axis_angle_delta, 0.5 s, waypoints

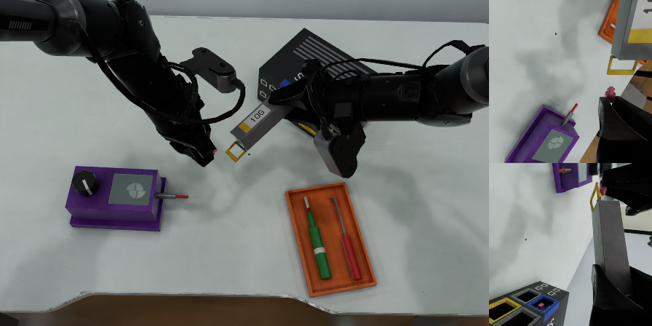R 391 -60 169, 29 84 -47, 14 44 89, 24. L 323 53 144, -16 -35 -92, -77 -55 34, 9. Camera 1 0 707, 48 -1 -88, 0 -100 1

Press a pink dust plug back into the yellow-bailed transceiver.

right position: 0.0 0.3 0.1; rotation: 0.78 0.17 0.61 1.3; gripper: 0.0
left position: -0.1 -1.6 0.8; rotation: -0.74 0.41 -0.54 2.4; gripper: 0.0
